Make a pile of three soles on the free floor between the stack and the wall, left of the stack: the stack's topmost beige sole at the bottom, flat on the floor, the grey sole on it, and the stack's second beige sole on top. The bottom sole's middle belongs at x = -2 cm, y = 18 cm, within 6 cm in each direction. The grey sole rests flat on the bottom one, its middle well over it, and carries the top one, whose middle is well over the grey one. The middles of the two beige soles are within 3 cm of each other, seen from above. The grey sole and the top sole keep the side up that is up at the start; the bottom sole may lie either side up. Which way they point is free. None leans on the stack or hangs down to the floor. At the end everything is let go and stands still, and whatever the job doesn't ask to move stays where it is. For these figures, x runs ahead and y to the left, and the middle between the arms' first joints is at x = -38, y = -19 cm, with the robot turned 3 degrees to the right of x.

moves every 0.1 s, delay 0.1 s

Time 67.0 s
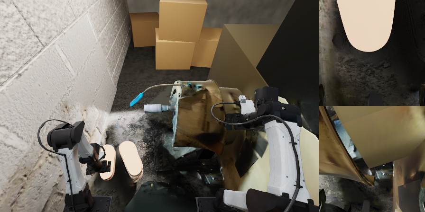C549 R589633341501590544600500498098 L411750322501600501599499515098

hold
hold
hold
hold
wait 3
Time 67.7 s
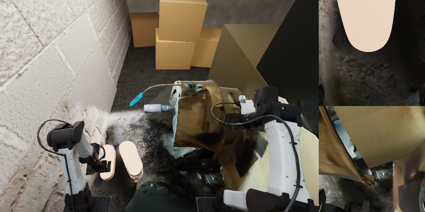C549 R589633341501590544600500498098 L411750322501600501599499515098

hold
hold
hold
hold
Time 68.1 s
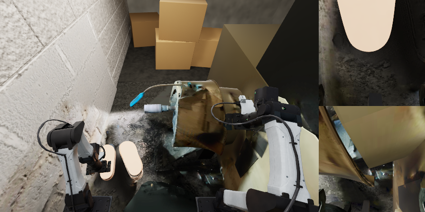C549 R589633341501590544600500498098 L411750322501600501599499515098

hold
hold
hold
hold
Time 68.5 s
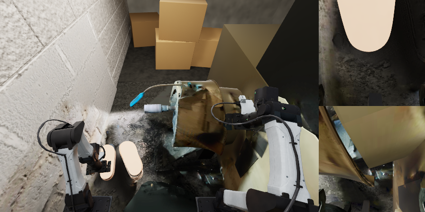C549 R589633341501590544600500498098 L411750322501600501599499515098

done
